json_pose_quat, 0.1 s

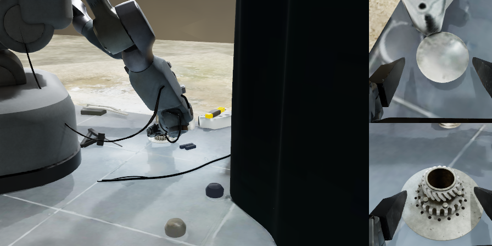R 369 28 32, 18 82 -54, 98 -21 1, 79. L 510 100 48, 56 -26 -79, -42 -91 1, 77. Camera -125 -1197 530, 41 85 -32, 90 -43 0
{"right": {"position": [0.369, 0.028, 0.032], "rotation": [0.299, -0.681, -0.555, -0.372], "gripper": 0.079}, "left": {"position": [0.510, 0.100, 0.048], "rotation": [0.073, 0.923, -0.204, 0.318], "gripper": 0.077}}

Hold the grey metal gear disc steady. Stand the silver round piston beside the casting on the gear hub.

{"right": {"position": [0.371, 0.032, 0.029], "rotation": [0.298, -0.681, -0.557, -0.372], "gripper": 0.075}, "left": {"position": [0.512, 0.096, 0.043], "rotation": [0.074, 0.923, -0.205, 0.317], "gripper": 0.073}}
